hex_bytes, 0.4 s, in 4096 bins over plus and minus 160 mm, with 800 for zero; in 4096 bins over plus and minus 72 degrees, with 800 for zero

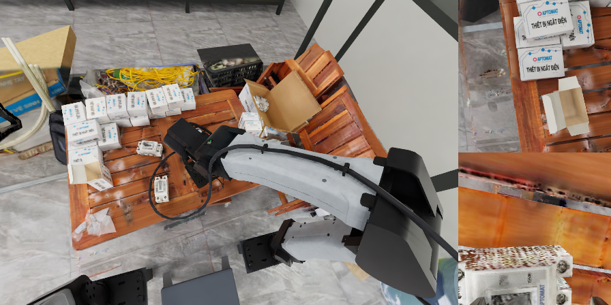R 18 522 209, 1 95 31, 81 -19 56, 47. L -328 278 154, -11 88 47, 97 -1 24, 98. Camera 583, 13 88 45, 99 -15 0

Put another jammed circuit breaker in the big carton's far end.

8008008007FA7FC7FEA87800800800800800800000
